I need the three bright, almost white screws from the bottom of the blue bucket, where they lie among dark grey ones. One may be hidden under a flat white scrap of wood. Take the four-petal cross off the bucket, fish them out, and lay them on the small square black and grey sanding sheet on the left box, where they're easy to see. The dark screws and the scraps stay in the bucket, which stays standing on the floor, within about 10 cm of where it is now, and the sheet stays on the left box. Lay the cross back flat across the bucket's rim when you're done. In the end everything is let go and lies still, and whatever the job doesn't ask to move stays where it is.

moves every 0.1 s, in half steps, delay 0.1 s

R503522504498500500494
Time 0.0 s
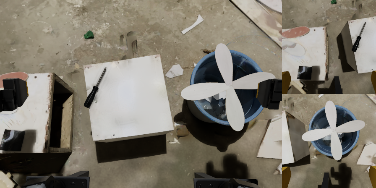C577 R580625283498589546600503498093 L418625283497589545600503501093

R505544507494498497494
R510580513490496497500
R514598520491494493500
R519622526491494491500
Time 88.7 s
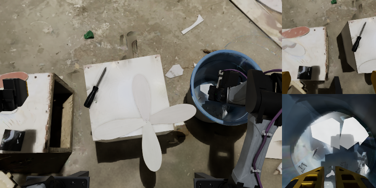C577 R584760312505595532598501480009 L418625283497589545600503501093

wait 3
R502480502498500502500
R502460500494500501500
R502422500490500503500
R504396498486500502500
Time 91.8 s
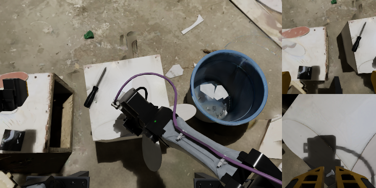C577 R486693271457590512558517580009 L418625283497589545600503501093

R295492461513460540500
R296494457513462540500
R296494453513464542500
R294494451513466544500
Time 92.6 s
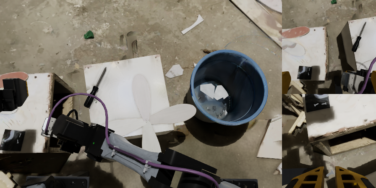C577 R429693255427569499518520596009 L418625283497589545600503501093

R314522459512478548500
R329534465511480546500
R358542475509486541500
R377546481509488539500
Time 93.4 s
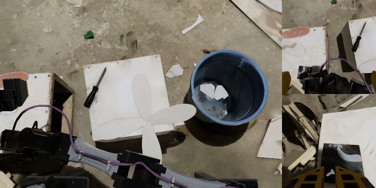C577 R387704249409541493499514599009 L418625283497589545600503501093

R488532484503496510500
R488516486503496510500
R488512484503496510500
R490514485503496510500
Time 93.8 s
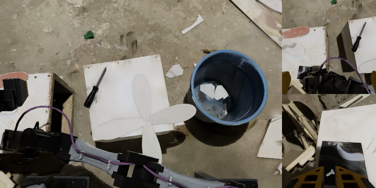C577 R387707249409540493498514599009 L418625283497589545600503501093

R490518485503496508500
R492520485503496508500
R494520485501496508500
R495514489501496506500
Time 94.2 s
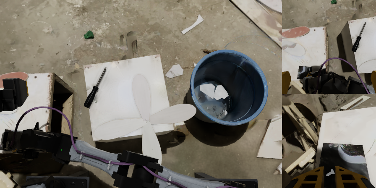C577 R386707249408538492497513599009 L418625283497589545600503501093

R497504496
hold
R498492504
R498490504
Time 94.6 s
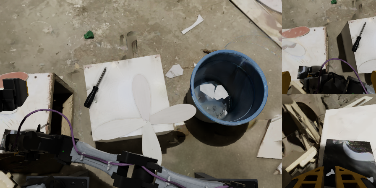C577 R385710247407537491495513599009 L418625283497589545600503501093

R500492504
R502498504
hold
hold
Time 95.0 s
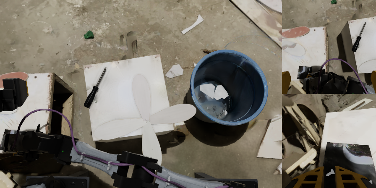C577 R385709247407535491495512599009 L418625283497589545600503501093

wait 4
R502502500500502498514
R502502498500500498509
hold
R498490502
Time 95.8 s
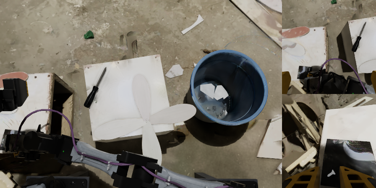C577 R386710247407537491495513599019 L418625283497589545600503501093

R498488502
R498488502
R498488502
R498488502
R498488502
R498488502
R498488500
R506468501498502498500
R516446502497502494500
R546412506494506485500
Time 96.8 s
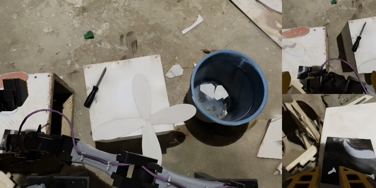C577 R387711247408539491495513599019 L418625283497589545600503501093

R564374508490510485500
R607384513479520471500
R638412523471532460500
R672470531462544447500
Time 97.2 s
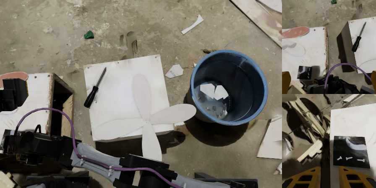C577 R399694245413548490499518598019 L418625283497589545600503501093

R687516533457552438500
R698544530457556436500
R703548524457558436500
R705538523461562441500
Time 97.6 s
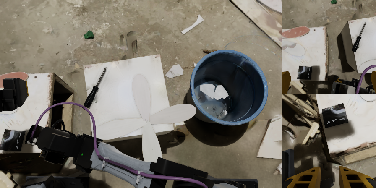C577 R426688248426567497525532591019 L418625283497589545600503501093

R703524522465564443500
R705520521468568446500
R707522519470570446500
R714528516470572446500
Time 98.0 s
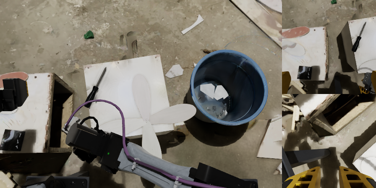C577 R454688250444582503556536575018 L418625283497589545600503501093

R718530514472574446500
R712530512474574447500
R705528507476572449500
R679546501476564447500
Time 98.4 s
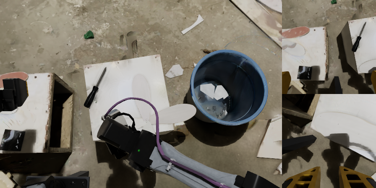C577 R481687254462592508582530548018 L418625283497589545600503501093

R661562497476558445500
R622580493476544447500
R596588487476532447500
R572586485477522453500
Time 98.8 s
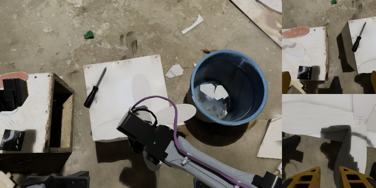C577 R497692256479597507595519525018 L418625283497589545600503501093

R560576483481516459500
R546544489487512470500
R539526493491510477500
R537520494493510477500
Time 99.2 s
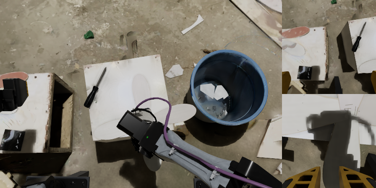C577 R501700255489599501597510520018 L418625283497589545600503501093

R535520494492508479500
R535520494492508479500
R535520494492508479500
R533518494494508481500
R525510493496506485500
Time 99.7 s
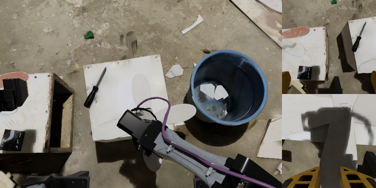C577 R503702255494600500598506518018 L418625283497589545600503501093

R515502494499502492500
R508500497
hold
hold
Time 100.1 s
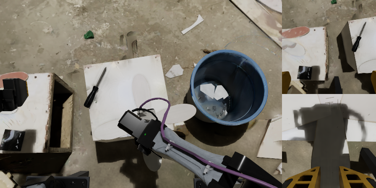C577 R505703254499600499599501516018 L418625283497589545600503501093

hold
hold
R498500498500500500540
R498500500500500500540
R498500498500500500540
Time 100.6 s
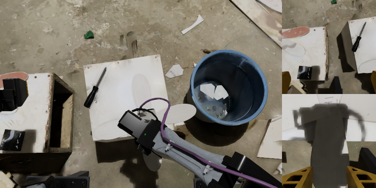C577 R506703254499600499599501516047 L418625283497589545600503501093

R498500500500500500530
R498500500500500500520
R500500500500500500506
hold
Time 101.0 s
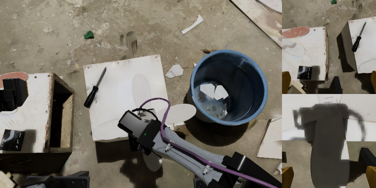C577 R506703254499600499599501516087 L418625283497589545600503501093

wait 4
R500514502
R500526502500502500500
R500538504500504500500
R499546506
R499544506502504504500
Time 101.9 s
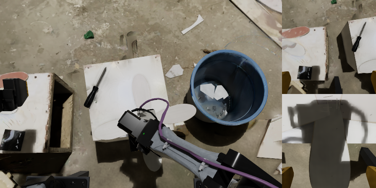C577 R505705254500600498599500515087 L418625283497589545600503501093

R503542504
R504530502
R502520502
R502514502
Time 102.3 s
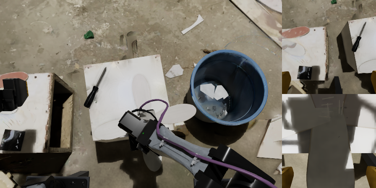C577 R505709255500600498599501514087 L418625283497589545600503501093

R504514500
R506514499
R506514499
R506512499
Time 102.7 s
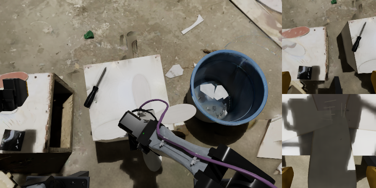C577 R505710255499600499599501514087 L418625283497589545600503501093

R502506500
hold
hold
hold
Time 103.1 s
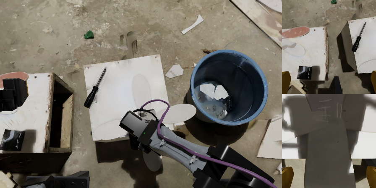C577 R506711255499600499599501514087 L418625283497589545600503501093

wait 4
R502500498498502500491
R500500498498502500491
R500500498498502500482
R500500496498500500482
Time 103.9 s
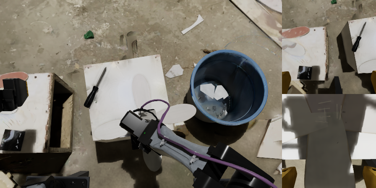C577 R506711256499600499599502513076 L418625283497589545600503501093

R500500496498500500482
R500500498500500498482
R502500498500500498482
R500500498500500498482
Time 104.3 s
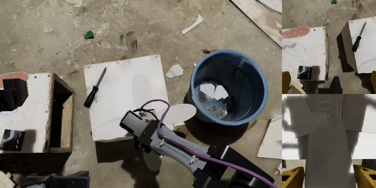C577 R506711256498600499599502513059 L418625283497589545600503501093

R500500496498500500491
R500500496498500500491
R500500498500500500491
hold
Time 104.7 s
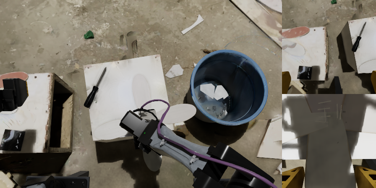C577 R506711256498600499599502513059 L418625283497589545600503501093

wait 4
R506478501
R510458501498500498490
R542440515
R575424531497496496490
R614432558498496500490
R639454565498492500490
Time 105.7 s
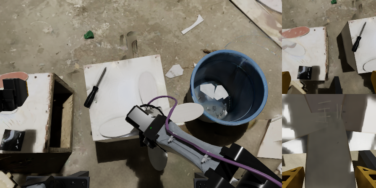C577 R513706258500600497600500509059 L418625283497589545600503501093

R656476561496492500490
R654484561498490500490
R649482566502488504490
R646478572505486507490
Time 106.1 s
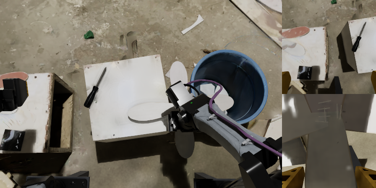C577 R538704269501600492600498499059 L418625283497589545600503501093

R646478574507484505490
R646478576509480505490
R643478584512476503490
R643486588514474502490
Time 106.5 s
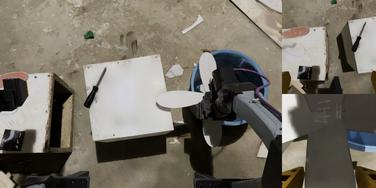C577 R563703279498600492600502494059 L418625283497589545600503501093

R626508576512470499490
R609526566510468499490
R572550551510470497490
R547564548515474496490
